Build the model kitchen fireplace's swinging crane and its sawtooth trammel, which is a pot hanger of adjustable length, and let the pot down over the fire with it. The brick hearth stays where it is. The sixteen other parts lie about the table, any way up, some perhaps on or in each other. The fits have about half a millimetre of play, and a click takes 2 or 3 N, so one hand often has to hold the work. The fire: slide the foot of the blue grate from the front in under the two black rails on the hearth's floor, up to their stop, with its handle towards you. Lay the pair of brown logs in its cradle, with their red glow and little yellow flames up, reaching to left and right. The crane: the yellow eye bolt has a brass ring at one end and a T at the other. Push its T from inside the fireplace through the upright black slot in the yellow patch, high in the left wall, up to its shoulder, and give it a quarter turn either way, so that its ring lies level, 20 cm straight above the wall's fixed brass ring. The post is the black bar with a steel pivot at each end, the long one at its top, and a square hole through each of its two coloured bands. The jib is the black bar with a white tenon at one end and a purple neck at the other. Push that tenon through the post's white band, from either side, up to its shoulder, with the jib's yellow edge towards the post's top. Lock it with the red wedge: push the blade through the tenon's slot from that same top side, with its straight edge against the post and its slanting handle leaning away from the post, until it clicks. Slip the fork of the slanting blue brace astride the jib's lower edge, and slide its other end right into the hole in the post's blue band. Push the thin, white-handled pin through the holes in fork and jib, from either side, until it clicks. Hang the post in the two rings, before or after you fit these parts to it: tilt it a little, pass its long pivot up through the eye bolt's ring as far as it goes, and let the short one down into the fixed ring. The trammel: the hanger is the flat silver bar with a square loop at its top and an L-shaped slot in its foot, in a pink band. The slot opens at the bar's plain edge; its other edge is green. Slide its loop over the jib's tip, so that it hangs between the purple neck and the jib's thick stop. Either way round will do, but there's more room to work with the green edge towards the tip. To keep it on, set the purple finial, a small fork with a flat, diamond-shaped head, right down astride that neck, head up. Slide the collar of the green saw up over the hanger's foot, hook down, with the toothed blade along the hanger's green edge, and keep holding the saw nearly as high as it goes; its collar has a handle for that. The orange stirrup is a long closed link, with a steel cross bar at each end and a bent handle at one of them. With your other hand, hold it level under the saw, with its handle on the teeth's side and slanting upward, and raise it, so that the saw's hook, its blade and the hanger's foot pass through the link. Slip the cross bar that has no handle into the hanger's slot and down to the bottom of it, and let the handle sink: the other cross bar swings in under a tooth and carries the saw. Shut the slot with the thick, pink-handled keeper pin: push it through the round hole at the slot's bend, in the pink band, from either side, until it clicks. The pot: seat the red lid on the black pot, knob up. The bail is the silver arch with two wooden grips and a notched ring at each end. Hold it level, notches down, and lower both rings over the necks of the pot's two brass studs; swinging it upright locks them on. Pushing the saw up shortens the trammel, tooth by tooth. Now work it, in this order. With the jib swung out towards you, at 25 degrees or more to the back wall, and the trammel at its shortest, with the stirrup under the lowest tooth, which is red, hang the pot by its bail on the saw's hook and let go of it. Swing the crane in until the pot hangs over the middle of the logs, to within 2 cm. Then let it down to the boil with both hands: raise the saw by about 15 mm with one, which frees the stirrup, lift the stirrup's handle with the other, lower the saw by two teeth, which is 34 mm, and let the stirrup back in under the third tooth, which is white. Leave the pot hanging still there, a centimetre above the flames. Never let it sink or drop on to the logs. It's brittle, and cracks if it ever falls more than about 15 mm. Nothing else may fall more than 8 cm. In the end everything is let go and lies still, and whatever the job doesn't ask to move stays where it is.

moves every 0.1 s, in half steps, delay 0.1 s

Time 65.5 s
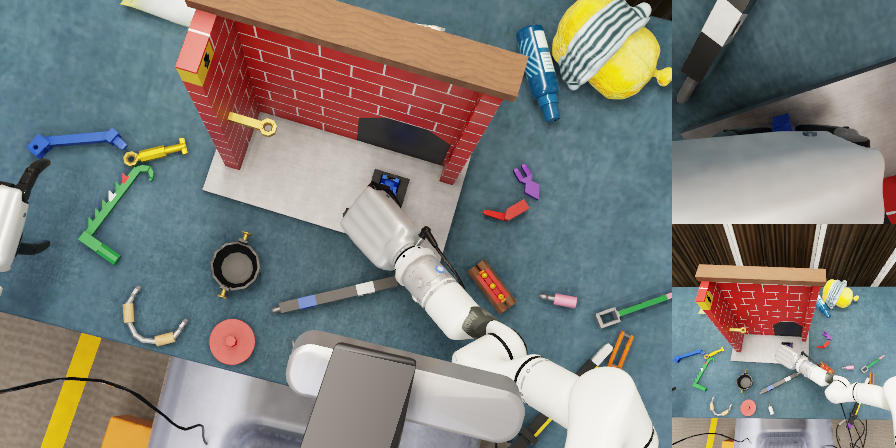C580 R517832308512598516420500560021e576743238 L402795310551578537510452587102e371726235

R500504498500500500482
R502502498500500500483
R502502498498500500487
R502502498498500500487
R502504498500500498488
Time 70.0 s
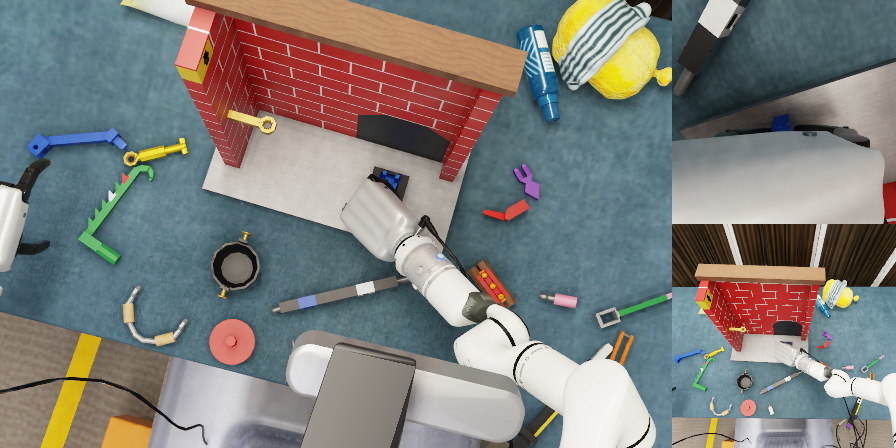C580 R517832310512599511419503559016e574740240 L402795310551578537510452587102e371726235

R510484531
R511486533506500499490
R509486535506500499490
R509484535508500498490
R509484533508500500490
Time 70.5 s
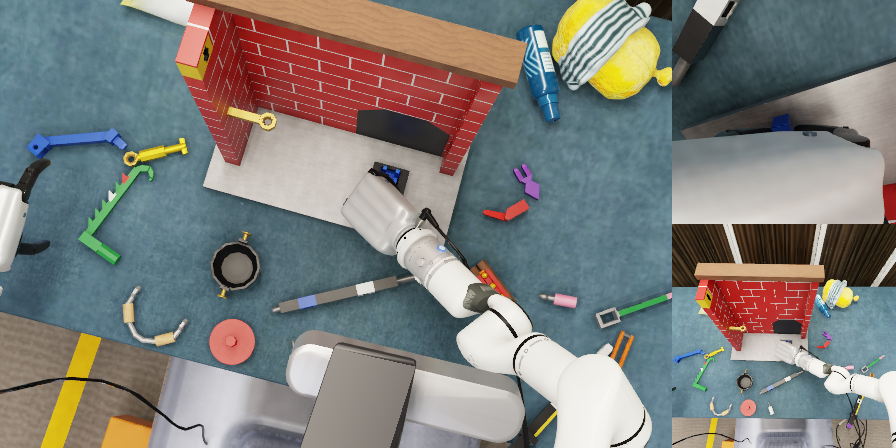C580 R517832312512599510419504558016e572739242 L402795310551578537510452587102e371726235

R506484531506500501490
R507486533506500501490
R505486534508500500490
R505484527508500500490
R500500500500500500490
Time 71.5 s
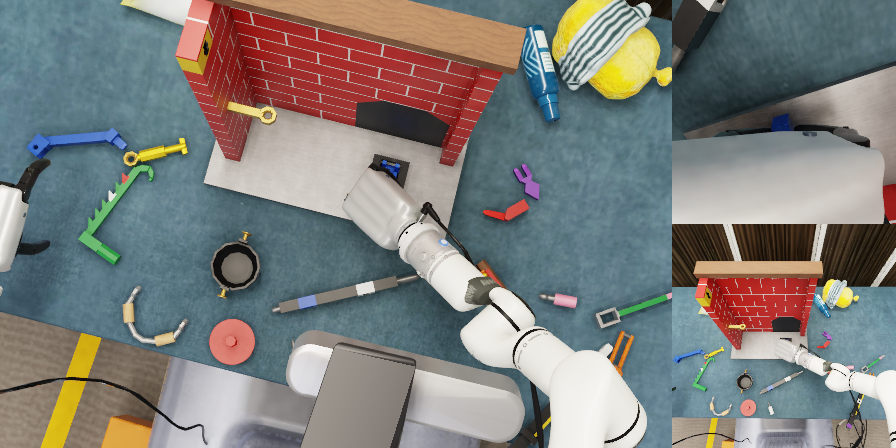C580 R518832314513599511418504557016e571739243 L402795310551578537510452587102e371726235

hold
R501502496
R501506496
R501508494496500501490
R501510494
R503510493
R503510493
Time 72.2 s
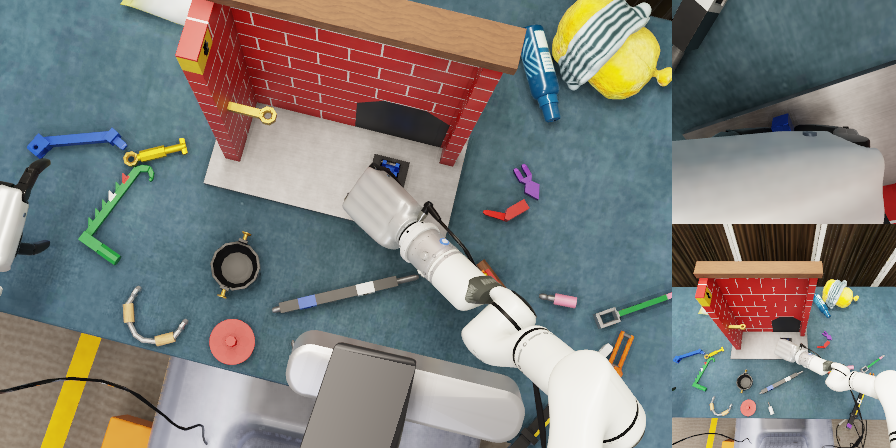C580 R517832314511599510418503557016e571739243 L402795310551578537510452587102e371726235

R502508491
R502508491
R500508492
R502508491
R502508491
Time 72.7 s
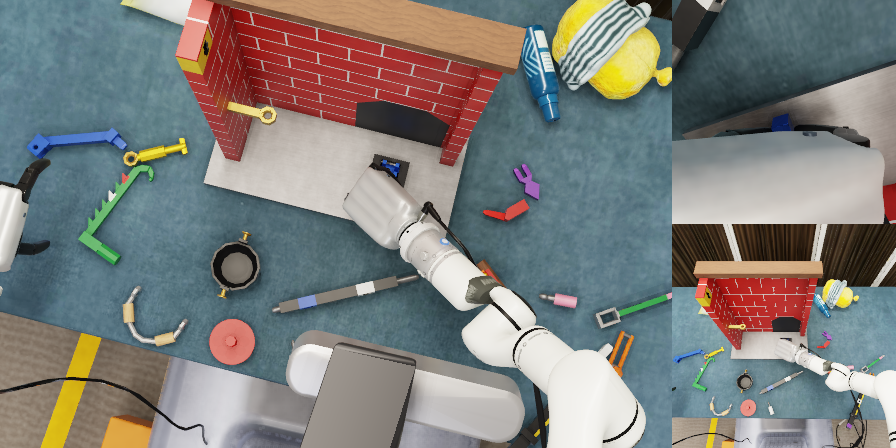C580 R517832314511599511418503557016e571739243 L402795310551578537510452587102e371726235

R502508491
R502508491
R503508493
R501508494
R503508493
R503508493
R503508493
R503508493
R503508493
R501508496
R501508496
R500502498
R498496502500500500490
R499492506
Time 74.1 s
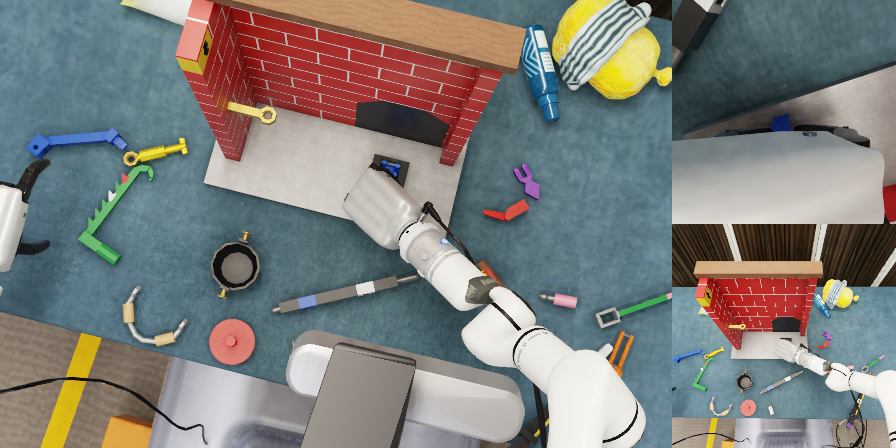C580 R517832314511599510418503557016e571739243 L402795310551578537510452587102e371726235

R497494505
R500494508
R500492512
R503492516
R504490520
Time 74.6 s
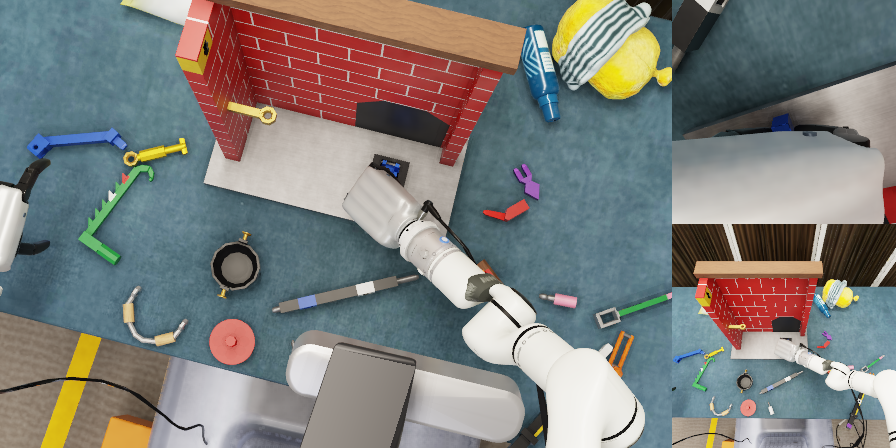C580 R517832314511599509418504557016e570738243 L402795310551578537510452587102e371726235

R503490516
R500492512
R500492512
R500490512
R500490512
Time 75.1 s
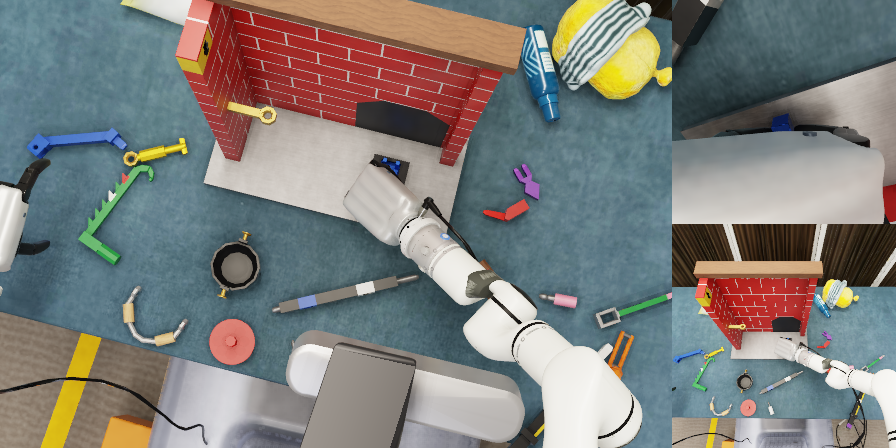C580 R518832315511599509418505557016e569738244 L402795310551578537510452587102e371726235

R500492512
R500492512
R500500500500500500490
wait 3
R500498502500500500509
hold
R500498502500500500514
hold
R500498502502500500494
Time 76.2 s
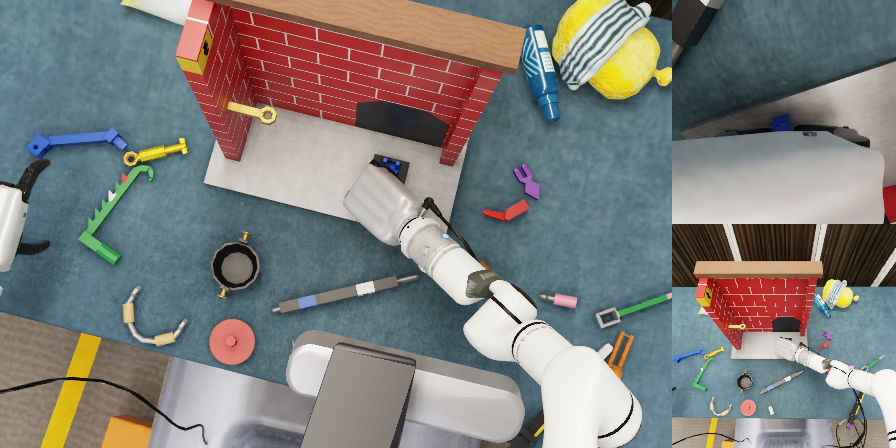C580 R518832315511599508418505557018e569738244 L402795310551578537510452587102e371726235

R498496502502500500490
R498496502
R499496504
R499496504
R499496504
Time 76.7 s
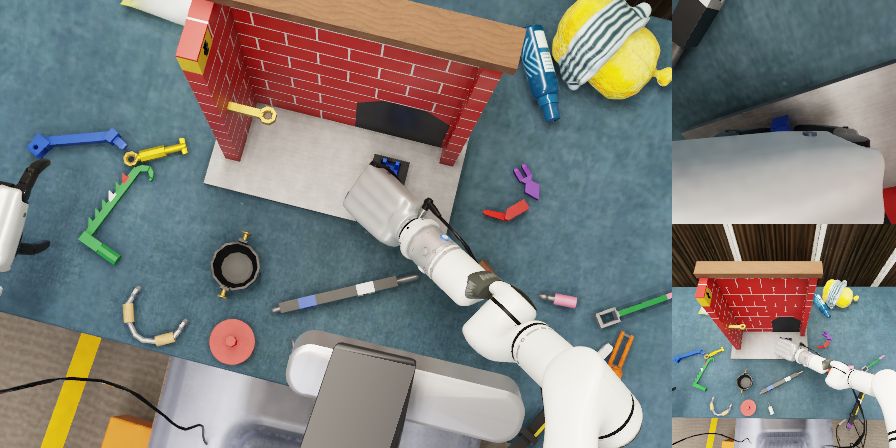C580 R518832315512599508418505557017e569738244 L402795310551578537510452587102e371726235

R499496506
R502496510
R502494512
R502494512
R502494512
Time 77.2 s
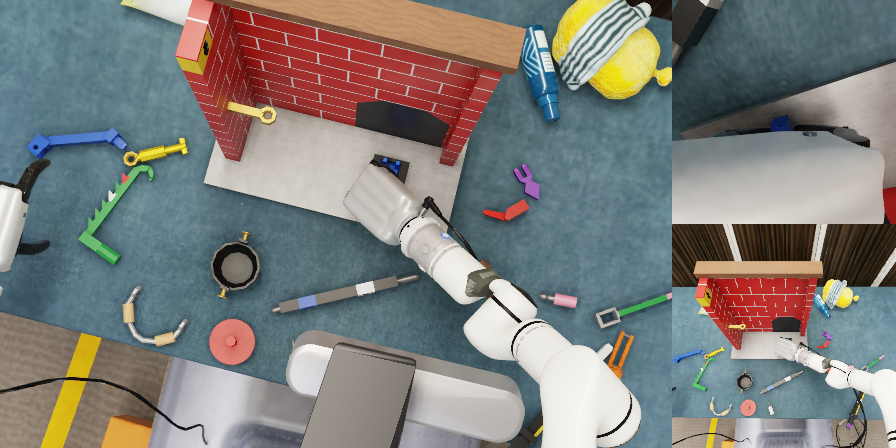C580 R518832315511599508418505557017e569738244 L402795310551578537510452587102e371726235

R502494512
R502494512
R502494512
R502494512
R502492512502500500508
R502490510502500500508
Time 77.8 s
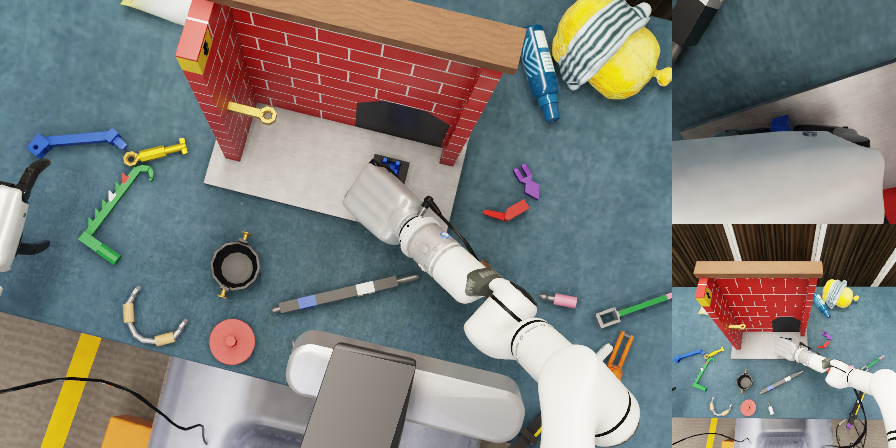C580 R518832315511599507418505556016e569738244 L402795310551578537510452587102e371726235

R502490510504500499510
R502492510504500499508
R502492510502500502506
R500492508
R500492508
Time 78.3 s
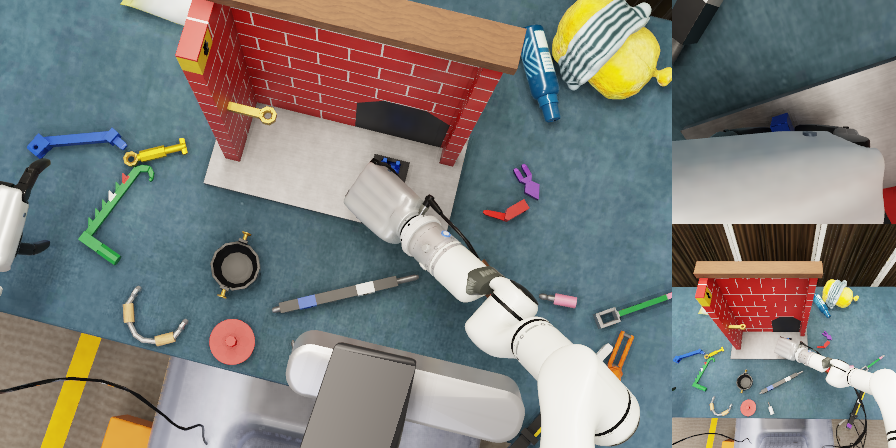C580 R518832315511599507418505556020e568737245 L402795310551578537510452587102e371726235

R500492508
R500492508
R500492508
R500492508
R500492508
R500492508
R499494506
R499494504
R499496504
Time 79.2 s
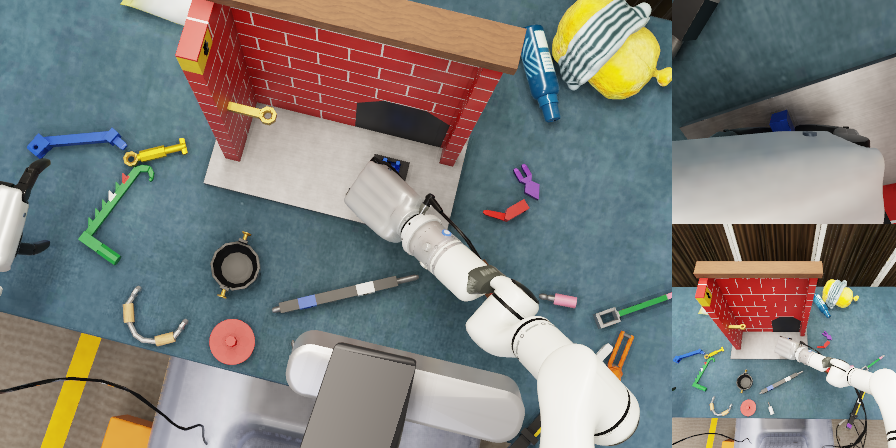C580 R518832316511599508417505556021e568737245 L402795310551578537510452587102e371726235

R499496504
R498496502
R498496502
R498496502
R498496502
R498496502
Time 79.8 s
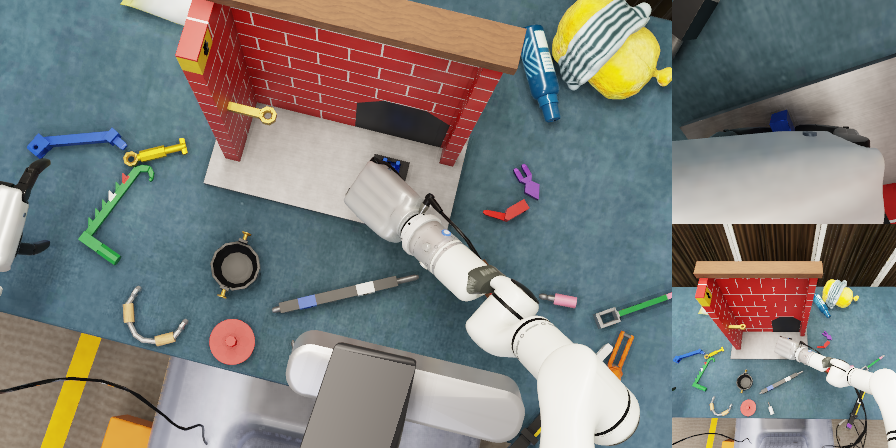C580 R518831316512599508417505556021e569737245 L402795310551578537510452587102e371726235

R498498502
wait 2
R500496500
R497494496
R497478495
R495462493
R490452492498500500534
R490450490498500500534
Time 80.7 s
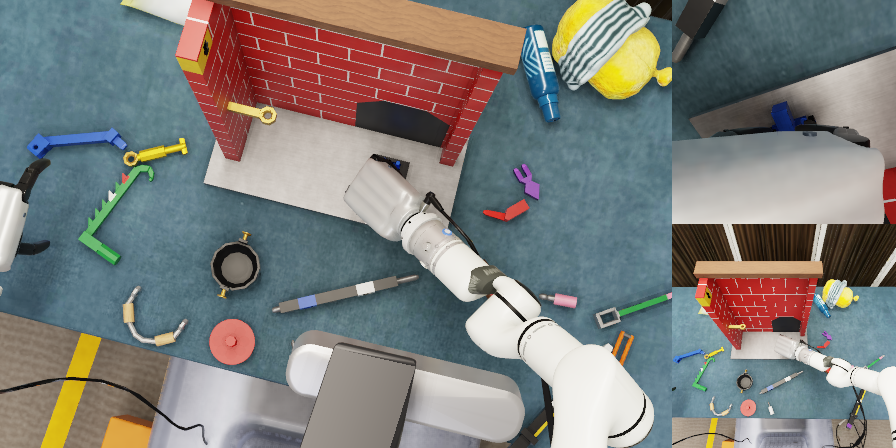C580 R518826316512599510417505556028e572733244 L402795310551578537510452587102e371726235

R498442490497512507520
R507436493498524513506
R520440490496542523500
R533448493499554527500
R551462492502562528500
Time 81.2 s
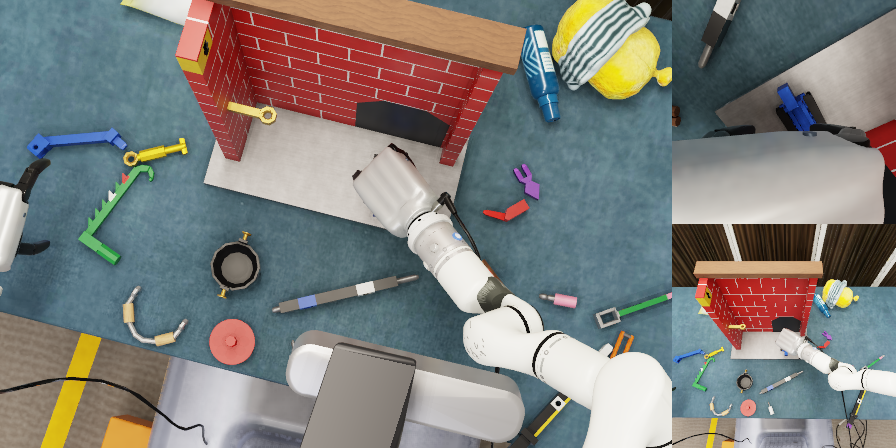C580 R521811315505600508432497573051e578724242 L402795310551578537510452587102e371726235

R559470488504566530500
R567484478502568530500
R568492472502568530500
R566504462502568530500
R567510458502568530500
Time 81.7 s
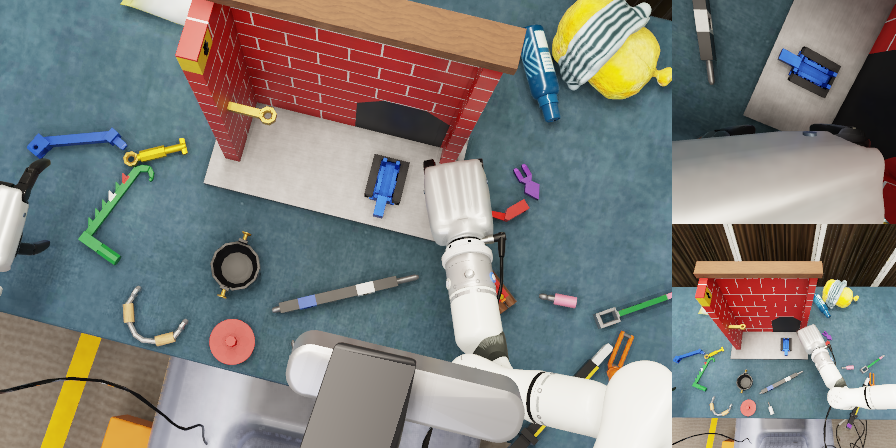C580 R538805312486598514487484598051e581728239 L402795310551578537510452587102e371726235

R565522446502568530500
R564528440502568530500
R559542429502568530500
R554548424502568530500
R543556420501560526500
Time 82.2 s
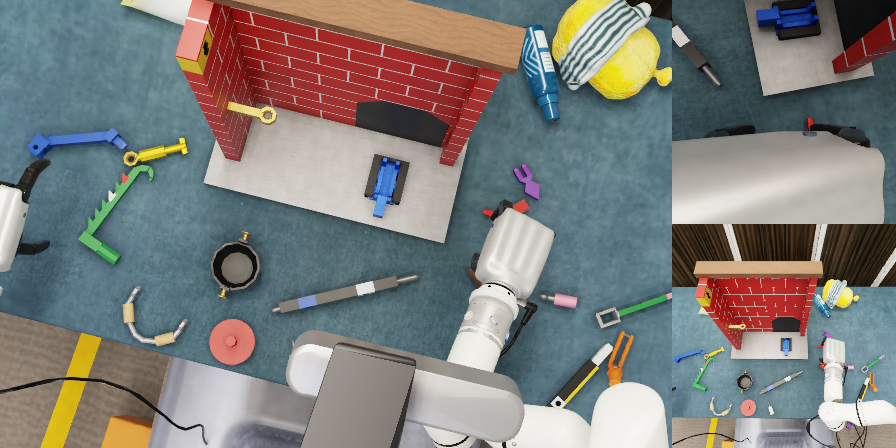C580 R555811298473591530549486586051e579745233 L402795310551578537510452587102e371726235

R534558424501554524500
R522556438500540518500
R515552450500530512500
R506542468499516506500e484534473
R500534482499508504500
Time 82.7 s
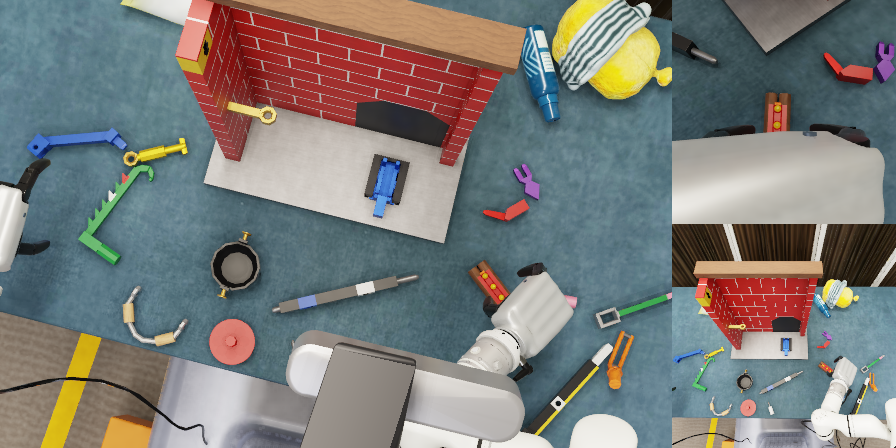C580 R563824283473587542579495561051e575760224 L402795310551578537510452587102e371726235

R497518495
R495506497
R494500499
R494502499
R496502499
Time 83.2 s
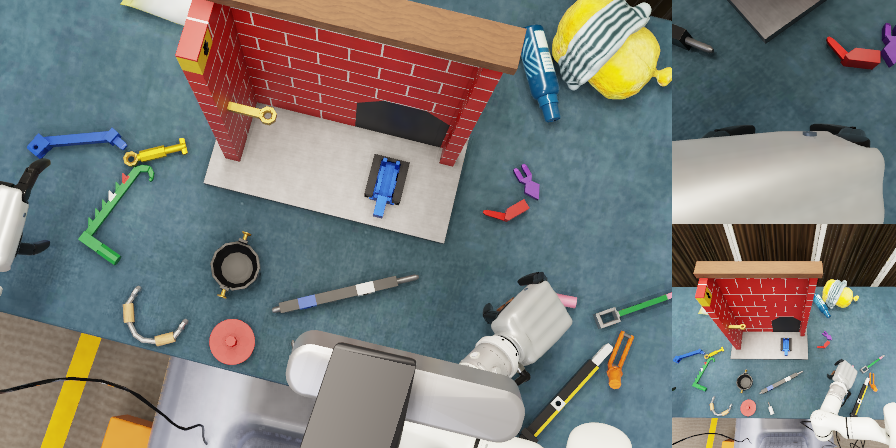C580 R564827282473586542581496559051e574762221 L402795310551578537510452587102e371726235

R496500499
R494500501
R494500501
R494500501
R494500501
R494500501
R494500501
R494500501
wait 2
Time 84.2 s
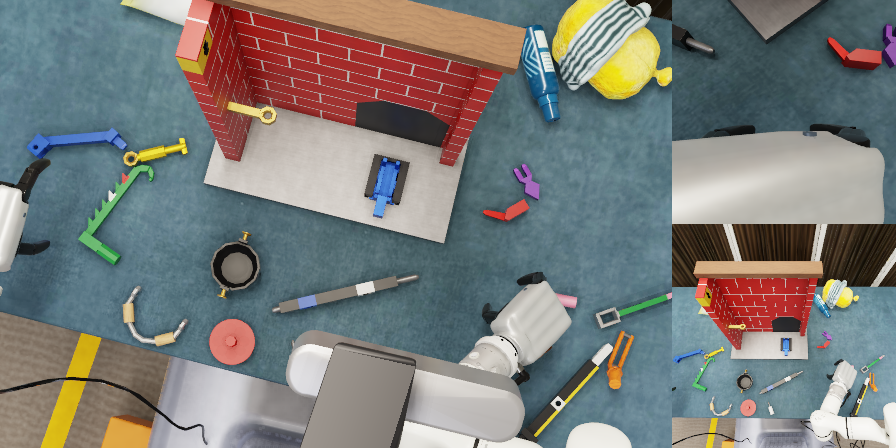C580 R563827282473586542581497559051e574762222 L402795310551578537510452587102e371726235

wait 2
R513494481490500492500
R525488462478500484500
R534486456476502480500
R533488461476502480500
R522504475483500487500
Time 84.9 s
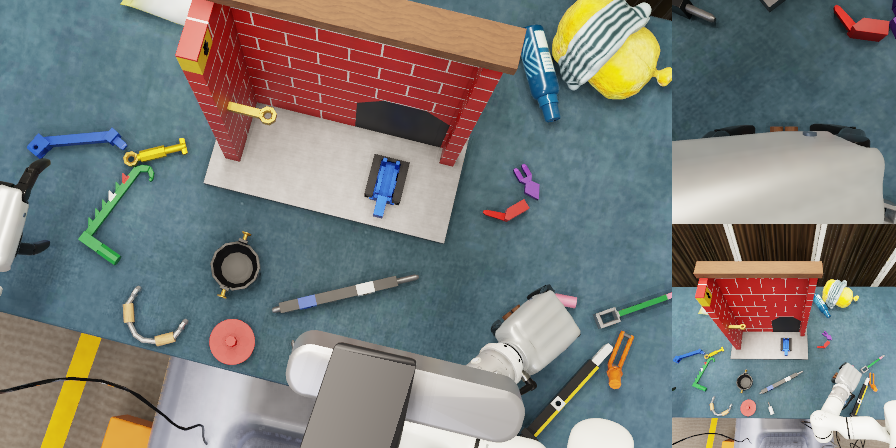C580 R567826275482594529580497560051e574761223 L402795310551578537510452587102e371726235

R512514489491500494500
R507512495495500497500
R502504498
hold
hold
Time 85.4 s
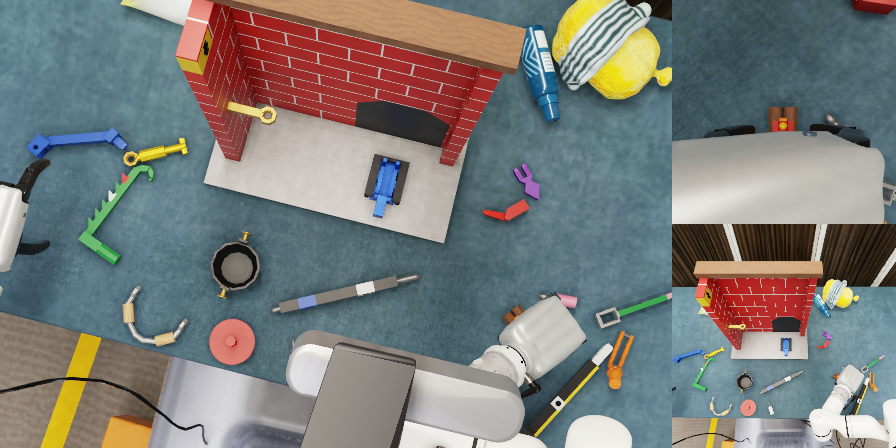C580 R570827272486596523580497560051e574761224 L402795310551578537510452587102e371726235

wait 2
R498514502
R497526507
R497520505
R499516504
R499518504
R497520505
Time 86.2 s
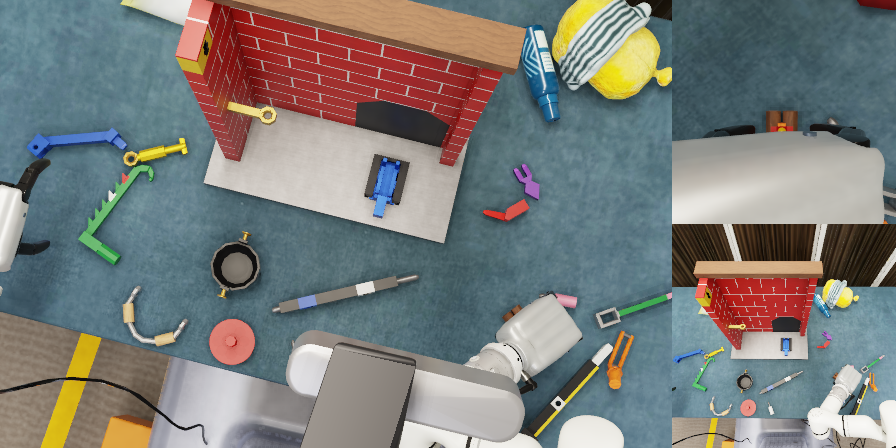C580 R569831273487596523580497560051e572762224 L402795310551578537510452587102e371726235

R498514502
R498512502
R498514502e490498512
R497516505e489496515
R499508504
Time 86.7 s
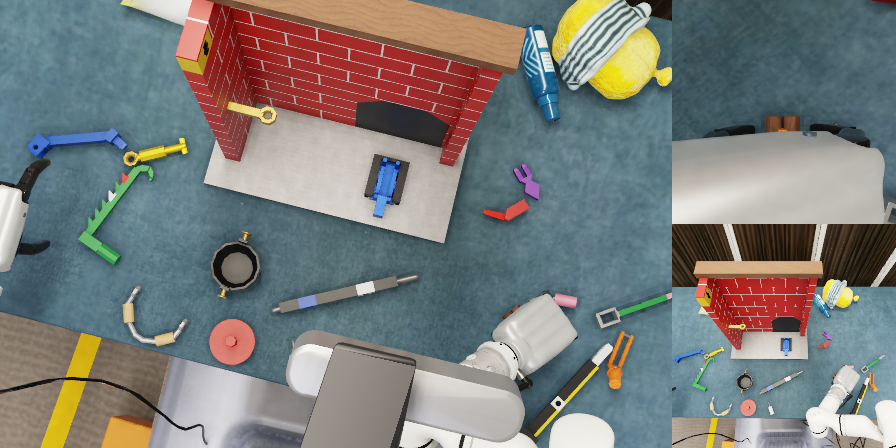C580 R569835274486596523580497560051e570763224 L402795310551578537510452587102e371726235

R500502502500500498495
R500502500500500500495
R500502500500500500489
R500504500500500500491
R500504500500500500487
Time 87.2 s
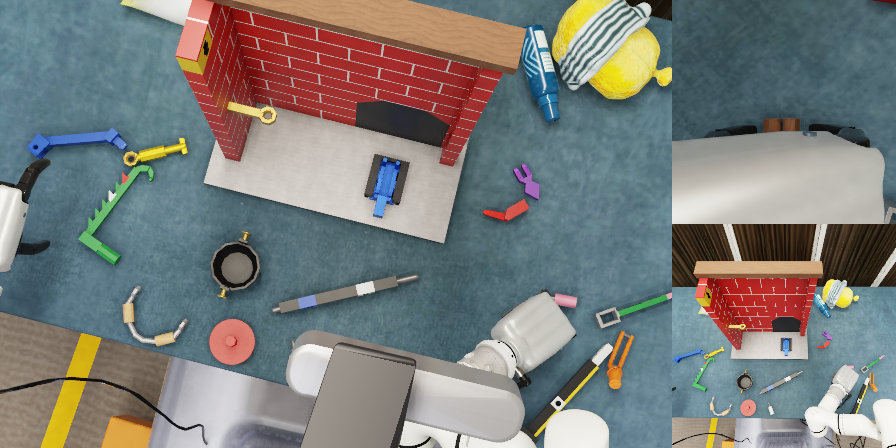C580 R569836274487596523580496560045e569762225 L402795310551578537510452587102e371726235

R500504500500500500492e496492513
R500502500500500500465e496492513
R502502500498500500469
R502500502500500500473
R502500500500500500473
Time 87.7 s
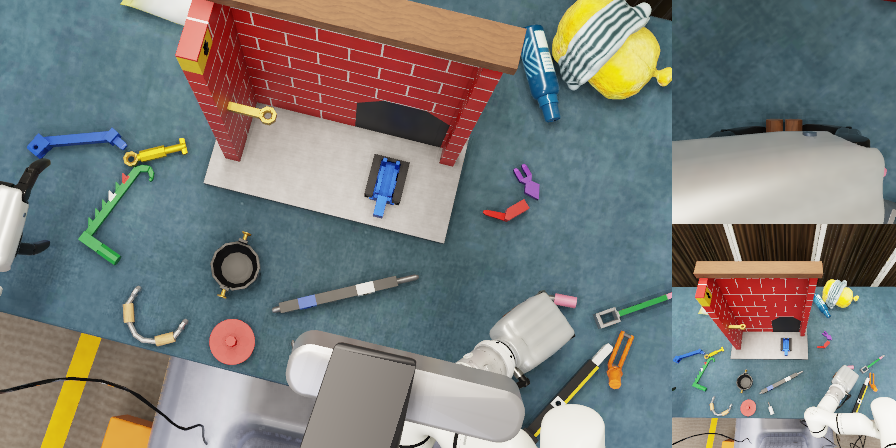C580 R568836274487596523580496560031e569761227 L402795310551578537510452587102e371726235

R502500500500500500473
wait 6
R500480500
R498458502
R486436523500494500490
R472426542500486500490
R447428574502478502490
R431436593502472502490
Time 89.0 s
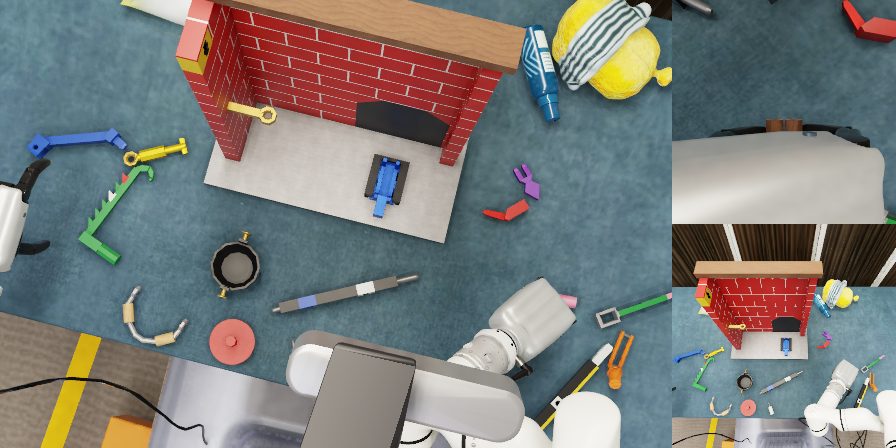C580 R565824280486597521576497565031e570756232 L402795310551578537510452587102e371726235

R415452605500466502490
R413464605500466502490
R409476604500466502490
R406484602500466502490
R399496598500466502490
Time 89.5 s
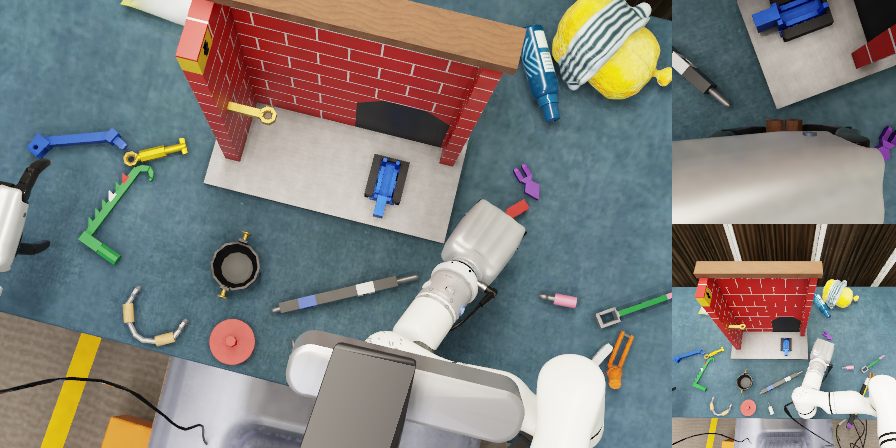C580 R544815304480597515554499584031e563746243 L402795310551578537510452587102e371726235

R396504592500466502490
R397518578500470502490
R405526566500474502490
R424534548498478500490
R438538535498484500490
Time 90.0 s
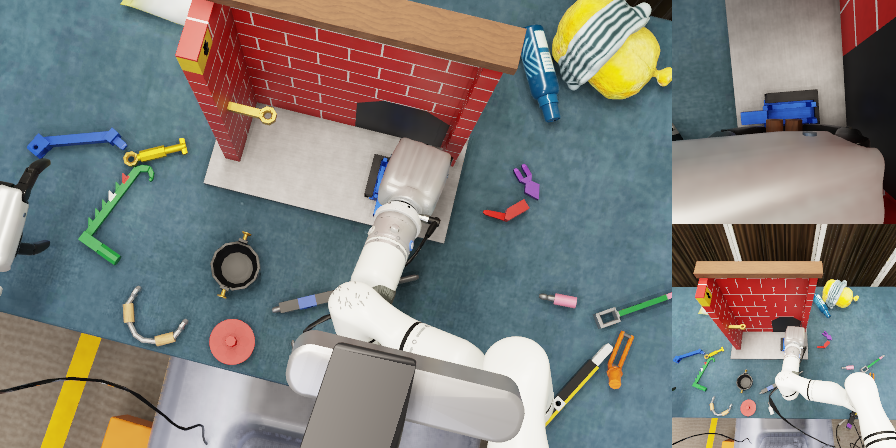C580 R521819324475597509530499595031e549744247 L402795310551578537510452587102e371726235

R463536520500492500490
R477532509500494500490
R494518501e484498501
R498508500e491492504
hold
